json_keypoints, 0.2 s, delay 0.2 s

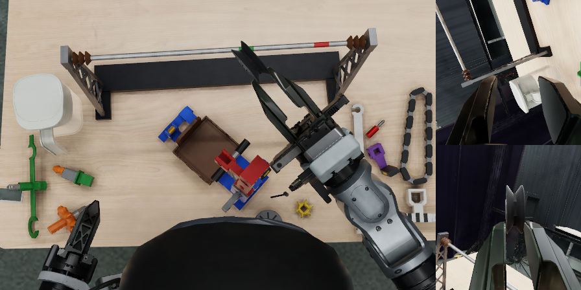R 269 -29 326, 68 66 32, 64 -74 21, 14. L 138 194 139, 91 -22 -35, -26 35 -90, 36. Camera 109 20 821, 18 0 -98, 2 -100 0
{"right": {"points": [188.0, -109.0, 288.2, 258.4, -16.7, 323.0, 279.8, -41.8, 329.9]}, "left": {"points": [28.8, 220.6, 181.3, 130.7, 204.2, 114.0, 145.3, 184.6, 164.2]}}

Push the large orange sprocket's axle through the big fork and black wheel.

{"right": {"points": [187.9, -108.9, 288.2, 262.5, -21.6, 324.3, 275.3, -36.4, 328.4]}, "left": {"points": [6.4, 241.8, 161.2, 98.3, 233.8, 79.6, 123.3, 221.6, 128.0]}}
